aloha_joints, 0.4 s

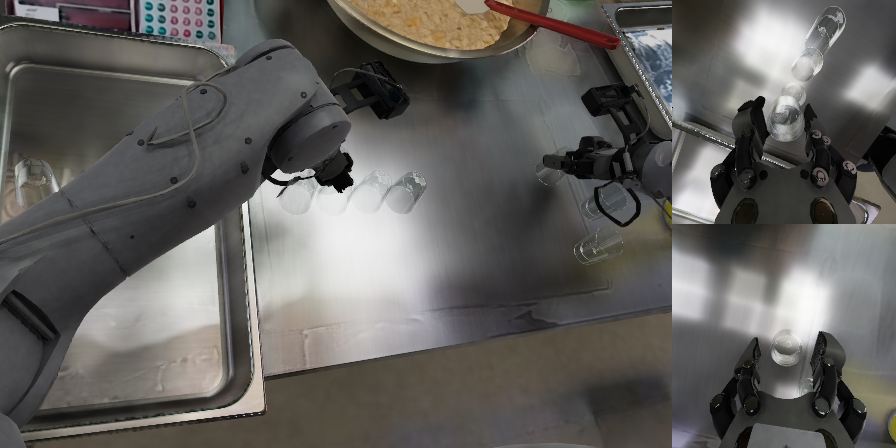R joints -48 -33 56 -72 -30 -12 47, 555 -439 49, 59 15 -79, 25 -97 0, 74. L joints 24 -68 -25 -84 31 -8 -64, 492 -6 101, 25 -43 -86, -87 -49 -1, 47. Camera 151 196 704, 37 -29 -88, -11 -96 26
[0.425, -1.181, -0.437, -1.462, 0.540, -0.147, -1.124, 0.39, -0.841, -0.577, 0.980, -1.263, -0.516, -0.201, 0.828, 0.61]

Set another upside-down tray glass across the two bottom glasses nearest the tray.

[0.432, -1.182, -0.432, -1.456, 0.543, -0.149, -1.118, 0.36, -0.850, -0.596, 0.970, -1.229, -0.527, -0.213, 0.804, 0.50]
